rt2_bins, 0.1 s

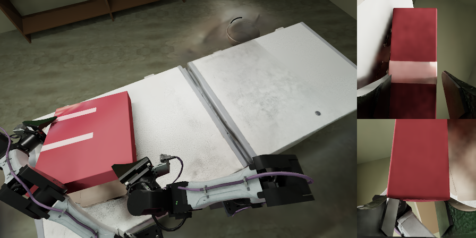R 222 175 179, 89 34 -31, -31 -4 -95, 53. L 551 401 66, 71 -65 -28, 35 -1 94, 68. Camera 31 49 793, 43 -17 -89, -37 -93 0

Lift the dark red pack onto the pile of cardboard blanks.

0 128 128 128 128 128 128 201 122 137 129 128 129 130 56
